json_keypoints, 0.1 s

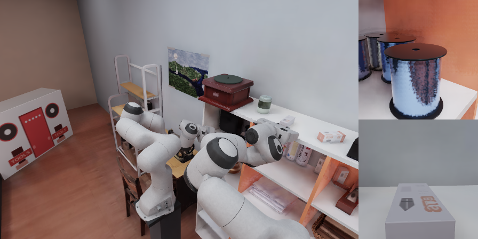R 572 23 319, 99 -2 -17, -2 -100 0, 36. L 524 390 72, 63 -70 -33, -74 -67 0, 77. Camera -411 -365 842, 54 70 -47, 79 -61 0
{"right": {"points": [453.7, 24.6, 338.8, 572.4, 50.6, 318.6, 571.5, -5.2, 318.4]}, "left": {"points": [447.8, 473.9, 112.6, 487.7, 357.4, 72.6, 559.8, 422.9, 72.3]}}

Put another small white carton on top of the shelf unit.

{"right": {"points": [453.7, 24.4, 338.9, 572.3, 48.6, 318.6, 571.5, -3.6, 318.5]}, "left": {"points": [447.7, 474.0, 112.5, 487.4, 357.3, 72.5, 559.9, 423.2, 72.2]}}
